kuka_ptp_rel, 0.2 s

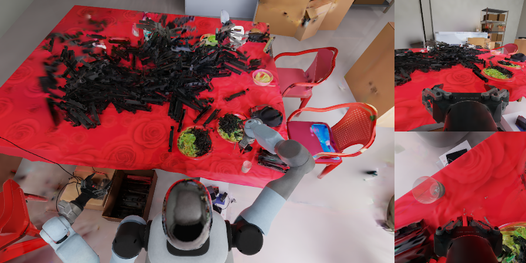R joints -122 -52 59 77 15 27 -48, 532 -340 32, 0 0 -100, 64 77 0, 11. L joints 91 -71 -102 -117 -27 30 76, 298 447 213, 89 -37 -27, -38 -92 0, 104. Camera -90 -8 1246, 55 -2 -84, 0 -100 3

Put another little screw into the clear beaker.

R: PTP_REL {A1 -0.55, A2 -0.03, A3 -0.07, A4 2.09, A5 2.98, A6 -6.41, A7 -0.18}
R: GRIP(12.4)
